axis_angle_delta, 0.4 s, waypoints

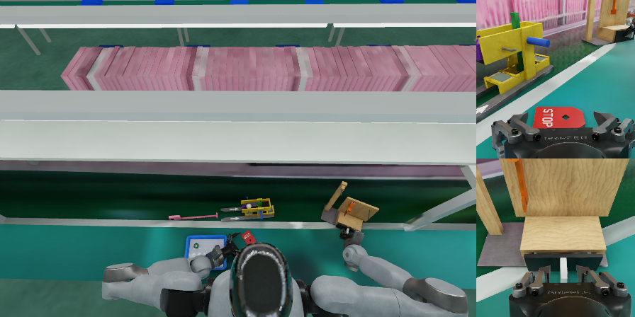R 378 -530 37, 62 -28 -73, -41 -91 0, 38. L 320 24 34, 56 -72 -41, -78 -62 0, 95. Camera -81 37 1383, 57 3 -82, 2 -100 -2

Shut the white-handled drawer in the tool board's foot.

right position: -0.4 0.3 2.4; rotation: -0.08 -0.94 -0.32 0.5; gripper: 3.8
left position: 0.0 0.0 0.0; gripper: 9.5
